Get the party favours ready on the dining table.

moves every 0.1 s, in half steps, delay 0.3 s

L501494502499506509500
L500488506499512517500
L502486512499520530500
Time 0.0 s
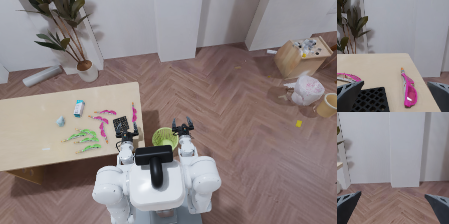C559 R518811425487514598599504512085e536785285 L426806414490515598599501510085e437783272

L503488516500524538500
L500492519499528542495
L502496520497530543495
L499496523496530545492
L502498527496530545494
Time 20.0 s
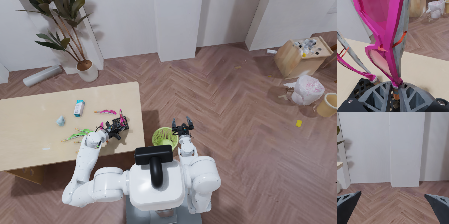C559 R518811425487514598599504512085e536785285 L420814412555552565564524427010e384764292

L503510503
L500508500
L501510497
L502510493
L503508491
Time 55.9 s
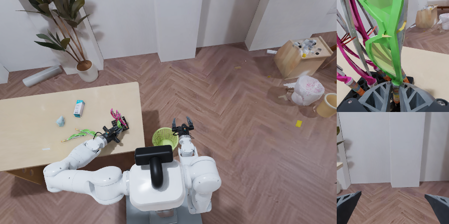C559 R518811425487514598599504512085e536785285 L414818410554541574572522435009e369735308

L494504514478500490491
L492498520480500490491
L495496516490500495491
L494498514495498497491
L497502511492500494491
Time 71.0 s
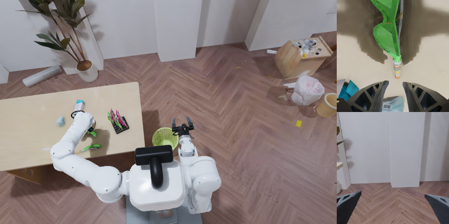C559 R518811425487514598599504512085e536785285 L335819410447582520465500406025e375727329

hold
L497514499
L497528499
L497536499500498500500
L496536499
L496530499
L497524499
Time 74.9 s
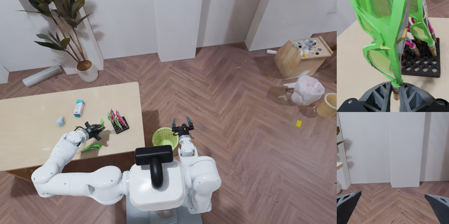C559 R518811425487514598599504512085e536785285 L387809408545557568568528432009e366725300

hold
L497496503
L497494505
L499494504
L499496503
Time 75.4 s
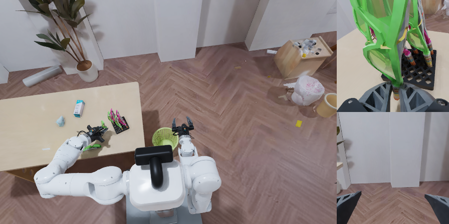C559 R518811425487514598599504512085e536785285 L389812407548552571572523435009e366728300

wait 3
L515502508
L530504514
L542508520
L543512522499500498491
L540516519
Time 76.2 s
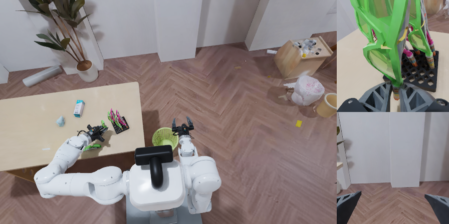C559 R518811425487514598599504512085e536785285 L392812409547552572572524435009e367729301

L536518516
L526522510
L516524505
L506522498
L503518495
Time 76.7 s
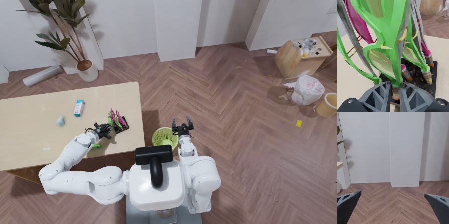C559 R518811425487514598599504512085e536785285 L400815414548551572573523435009e368732305

L502516493
L503516491
L505514488
L505510488
L506508487495500497491
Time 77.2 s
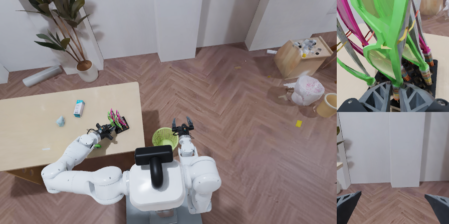C559 R518811425487514598599504512085e536785285 L401818414547551572573523436009e369734306

L505508488492500496491
L501510496485500492491
L499508503478500490491
L496502514478500490491
L495500518480500490491
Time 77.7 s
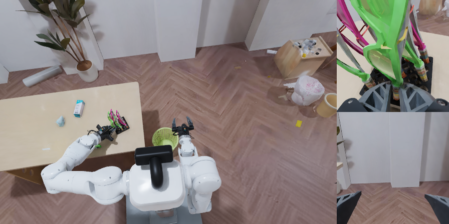C559 R518811425487514598599504512085e536785285 L402821411549554568574516434009e369735307

L496500514489500493491
L495500512494500496491
L497504509492500494491
L498502507495500497491
hold
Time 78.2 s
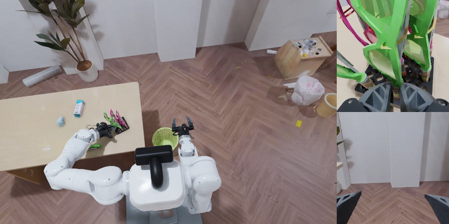C559 R518811425487514598599504512085e536785285 L401822413553560560574501433009e370736311

hold
hold
L500502500498500501514
L500502500498500501513
L502500499500502500510
hold
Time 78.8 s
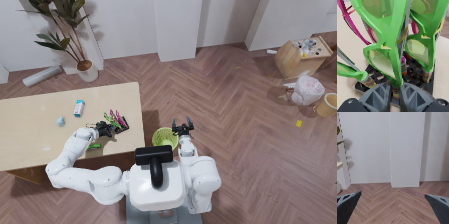C559 R518811425487514598599504512085e536785285 L401822414554560559574498433011e371737312

hold
hold
hold
L484496488496502508500
L468492479492504513500
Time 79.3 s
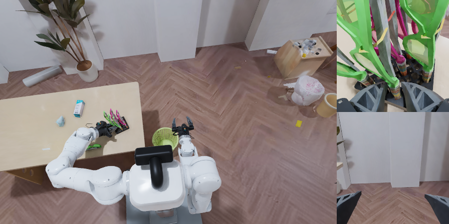C559 R518811425487514598599504512085e536785285 L401822414554560558574498433021e371736312

L450492476485508526500
L444498476478510536500
L433496475477512541500
L426498471475516541500
L419498463474516542500
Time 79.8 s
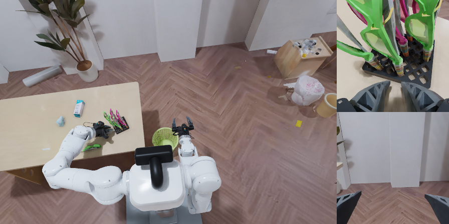C559 R518811425487514598599504512085e536785285 L391822409544576547570503429021e369732311

L418496459475514541500
L420490448475516541500
L420486435474518542500
L426482431475518541505
L431482428475518541505
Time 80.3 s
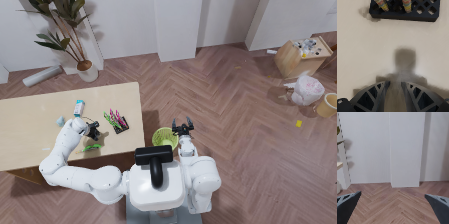C559 R518811425487514598599504512085e536785285 L368822395510598518554509416021e368726312

L440484429475518541500
L447486433475520541500
L461490445474518538500
L471494455476516535500
L483502472483514524500e502512508
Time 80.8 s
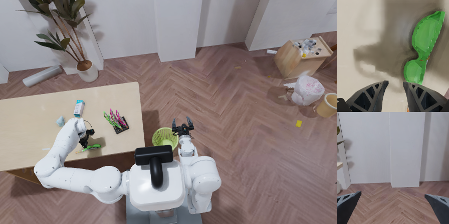C559 R518811425487514598599504512085e536785285 L351818378475597498537507407026e367723309

L489510480488510516500e504514505
L496510489494504508500
L503506495
L501502497
L501502497
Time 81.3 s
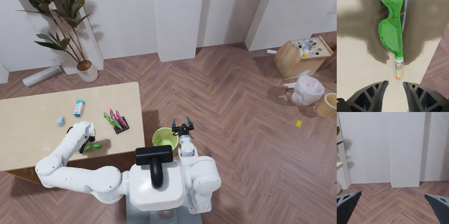C559 R518811425487514598599504512085e536785285 L346818371455588488526501404026e367724310

L501502497
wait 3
L501516497
L501530497500502500500
L499536496
L496536495
L497530497
L497524497
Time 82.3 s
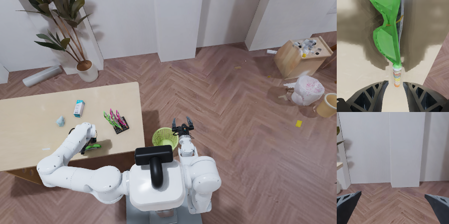C559 R518811425487514598599504512085e536785285 L346823371455588488525500403026e368725311

L497516499
L497510499
L497506499500500500490
L497502499500500500490
L500502500500500500478
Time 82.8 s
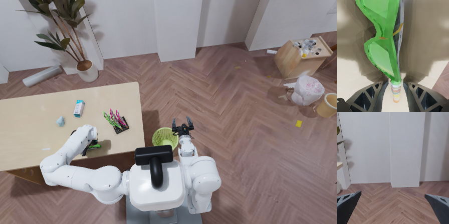C559 R518811425487514598599504512085e536785285 L346829370455588488525500403026e369727313

L500500500500500500482
L500500500500500500491
L500500500500500500491
L500500500500500500491
L501488504504498494491
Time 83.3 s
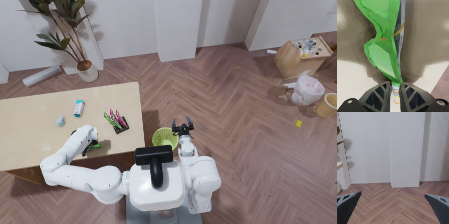C559 R518811425487514598599504512085e536785285 L345829370454588488525500403010e368727312

L501474508507498489491
L502468520516496478491
L506468532526494469491
L506468540531492465491
L511470547532490462491
L516474550531490461491
L518476551531490461491
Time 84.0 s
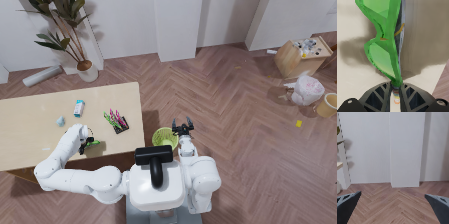C559 R518811425487514598599504512085e536785285 L348823375477597502530509405010e367724306

L527478552531490461491
L534480552532490462491
L546480546532490462491
L557478541531490461491
L565478534531490461491
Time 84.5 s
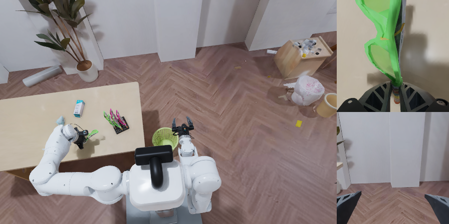C559 R518811425487514598599504512085e536785285 L357818389513594530544522413009e366722300

L572480529531490461491
L579484519530492461491
L580488512530492461491
L570494509528492464491
L561502506525494467491
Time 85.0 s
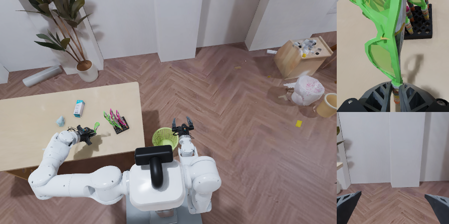C559 R518811425487514598599504512085e536785285 L375811399541570559561527426009e366722298

L549510508517496476491
L534514508512496484491
L516508505506498492491
L504506499
hold
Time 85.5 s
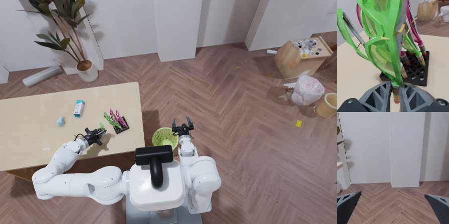C559 R518811425487514598599504512085e536785285 L390810403552543574572525435009e366726299

hold
hold
L520502502
L538504507500498500491
L553510508
L559514506501500497491
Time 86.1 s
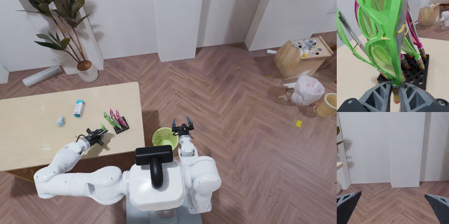C559 R518811425487514598599504512085e536785285 L392811403551543575573524436009e366727300

L554518506
L545522504497498499491
L532522502
L525520500
L510518499
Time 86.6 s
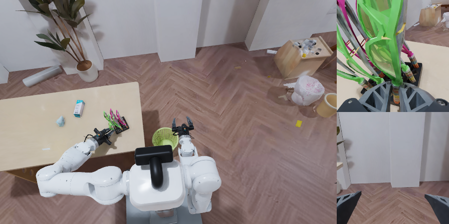C559 R518811425487514598599504512085e536785285 L403815405550542576574524437009e367729302

L502514499
L499512496
L503510495
L504508492
L505508490
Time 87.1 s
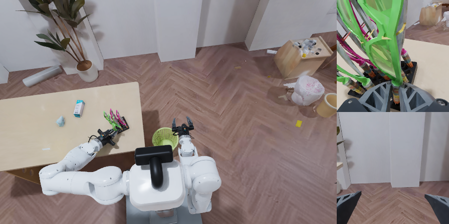C559 R518811425487514598599504512085e536785285 L406818405550542575574523437009e368732304

L505508488497502499491
L503508489495502497491
L497506499487500494491
L496506506478500490491
L494504513477500488491
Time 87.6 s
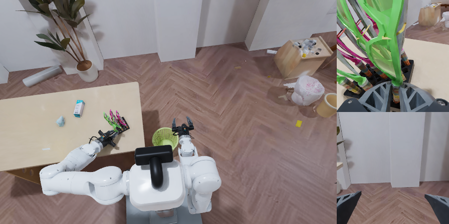C559 R518811425487514598599504512085e536785285 L407819404552542575574522437009e368732304

L493500517482500489491
L494500514490500495491
L495502512492500496491
L495504510490500495491
L497504509493498498491
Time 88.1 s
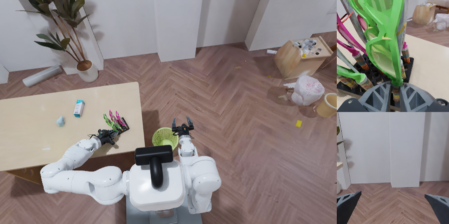C559 R518811425487514598599504512085e536785285 L406821405556550566575502434009e368733306

L497502505
hold
L497502499
L497502499
hold
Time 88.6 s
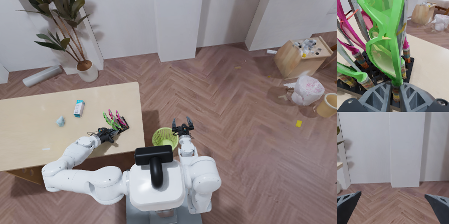C559 R518811425487514598599504512085e536785285 L406821406557551565576499435009e369733308

hold
hold
L498504501
L498506501
L497506499501500502514
L497506499501500502513
L497504499500500500510
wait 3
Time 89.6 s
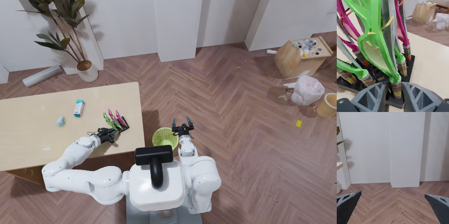C559 R518811425487514598599504512085e536785285 L405822407556551565576499435021e369733308

hold
L489492487499500496500
L476484476498498494500
L448476462497496490500
L435470456498496486500
L427462448498494494538
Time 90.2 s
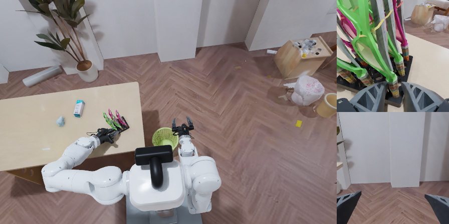C559 R518811425487514598599504512085e536785285 L403821404557550565576497435021e368731305

L434452439500498500538
L453444437502502506524
L464448440504502511506
L477460455504504511500
L480474469503504510500
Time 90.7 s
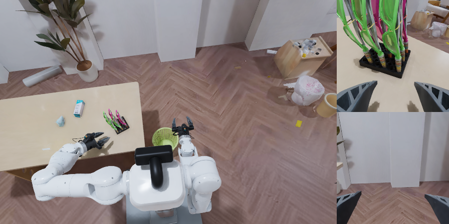C559 R518811425487514598599504512085e536785285 L388810389559549565577493436058e366723295

L489484487504502505500
L495492497
L501496502
hold
hold
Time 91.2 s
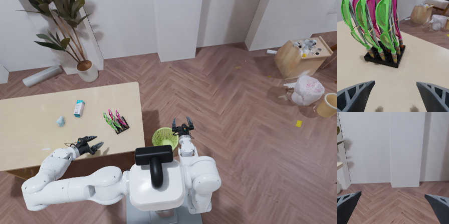C559 R518811425487514598599504512085e536785285 L384805382557551565575499434059e365715287

hold
hold
hold
hold
hold
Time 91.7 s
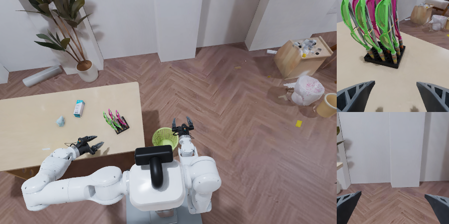C559 R518811425487514598599504512085e536785285 L384805382557551565575499434059e365715287

hold
hold
hold
hold
hold
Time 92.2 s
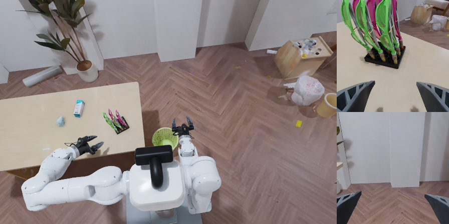C559 R518811425487514598599504512085e536785285 L384805382557551565575499434059e365715287

hold
hold
hold
hold
hold
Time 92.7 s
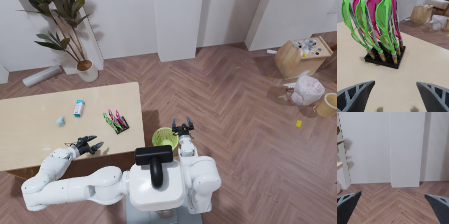C559 R518811425487514598599504512085e536785285 L384805382557551565575499434059e365715287

done
